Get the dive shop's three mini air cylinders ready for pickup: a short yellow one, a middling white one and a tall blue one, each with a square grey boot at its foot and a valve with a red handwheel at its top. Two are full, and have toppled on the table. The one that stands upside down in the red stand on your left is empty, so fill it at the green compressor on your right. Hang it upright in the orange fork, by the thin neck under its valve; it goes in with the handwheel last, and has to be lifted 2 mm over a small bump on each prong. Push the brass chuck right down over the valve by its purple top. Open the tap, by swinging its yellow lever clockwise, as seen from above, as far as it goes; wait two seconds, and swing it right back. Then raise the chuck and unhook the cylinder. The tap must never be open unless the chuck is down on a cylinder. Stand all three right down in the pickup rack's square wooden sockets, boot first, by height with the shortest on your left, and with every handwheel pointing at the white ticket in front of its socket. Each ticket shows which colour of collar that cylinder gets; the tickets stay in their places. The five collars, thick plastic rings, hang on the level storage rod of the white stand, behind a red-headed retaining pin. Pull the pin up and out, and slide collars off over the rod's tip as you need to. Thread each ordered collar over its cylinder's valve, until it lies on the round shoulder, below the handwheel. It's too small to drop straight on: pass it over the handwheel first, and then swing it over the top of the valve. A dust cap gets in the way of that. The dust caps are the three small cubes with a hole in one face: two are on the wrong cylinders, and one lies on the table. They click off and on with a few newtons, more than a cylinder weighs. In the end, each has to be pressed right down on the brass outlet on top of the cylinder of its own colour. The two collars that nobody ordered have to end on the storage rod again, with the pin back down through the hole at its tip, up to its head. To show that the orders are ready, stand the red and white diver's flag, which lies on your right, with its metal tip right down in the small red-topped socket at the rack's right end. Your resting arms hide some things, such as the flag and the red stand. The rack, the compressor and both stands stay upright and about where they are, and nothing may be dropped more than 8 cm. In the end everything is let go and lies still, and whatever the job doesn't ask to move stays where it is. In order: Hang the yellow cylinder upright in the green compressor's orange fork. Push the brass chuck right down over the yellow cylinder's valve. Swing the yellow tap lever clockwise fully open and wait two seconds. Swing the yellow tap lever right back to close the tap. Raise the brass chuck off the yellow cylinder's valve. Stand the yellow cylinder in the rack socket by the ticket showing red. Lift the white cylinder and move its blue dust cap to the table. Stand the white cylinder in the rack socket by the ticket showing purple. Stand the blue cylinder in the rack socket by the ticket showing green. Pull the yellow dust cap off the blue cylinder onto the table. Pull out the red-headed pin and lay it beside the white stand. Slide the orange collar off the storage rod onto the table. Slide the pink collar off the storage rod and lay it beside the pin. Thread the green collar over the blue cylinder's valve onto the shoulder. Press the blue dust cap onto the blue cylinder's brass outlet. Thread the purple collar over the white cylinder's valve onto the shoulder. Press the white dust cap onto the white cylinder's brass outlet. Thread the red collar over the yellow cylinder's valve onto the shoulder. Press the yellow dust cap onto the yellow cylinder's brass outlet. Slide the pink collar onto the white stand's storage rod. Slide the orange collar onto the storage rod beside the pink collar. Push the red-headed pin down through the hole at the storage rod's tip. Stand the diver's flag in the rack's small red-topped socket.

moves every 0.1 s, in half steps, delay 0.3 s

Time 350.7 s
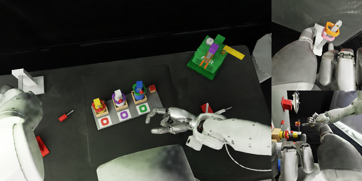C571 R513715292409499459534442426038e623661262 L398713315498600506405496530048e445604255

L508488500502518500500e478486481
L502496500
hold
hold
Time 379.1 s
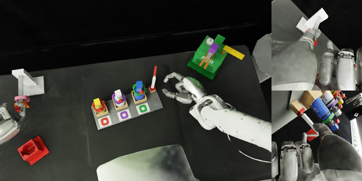C571 R529737338411543517480497402030e616675264 L391708310488526596599496514032e388649195

hold
hold
hold
hold
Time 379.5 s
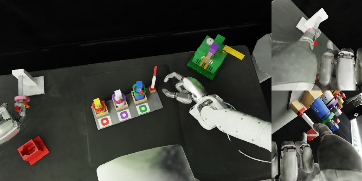C571 R529737338411543517480497402030e616675264 L391708310488526596599496514032e388649195

hold
hold
hold
hold
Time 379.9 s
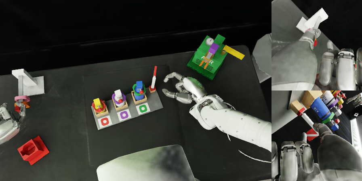C571 R529737338411543517480497402030e616675264 L391708310488526596599496514032e388649195

hold
